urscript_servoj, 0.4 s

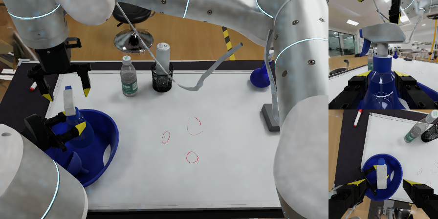R joints -115 12 32 94 -86 -8 162, 588 278 262, 2 1 -100, 19 -98 0, 86. L joints 71 122 43 129 15 62 42, 591 282 150, 67 -73 -14, -74 -68 -1, 53. Camera 69 33 813, 64 -2 -76, -2 -100 2
servoj([-2.0114, 0.2084, 0.5653, 1.6331, -1.5020, -0.1371, 2.8352]) # right
rq_move(2) # right
servoj([1.2423, 2.1254, 0.7484, 2.2482, 0.2678, 1.0812, 0.7307]) # left
rq_move(100) # left

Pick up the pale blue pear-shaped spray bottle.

servoj([-1.9326, 0.3962, 0.5187, 1.8095, -1.5640, 0.0444, 2.4749]) # right
rq_move(1) # right
servoj([1.2649, 2.1069, 0.7656, 2.2614, 0.2195, 1.0938, 0.7647]) # left
rq_move(220) # left
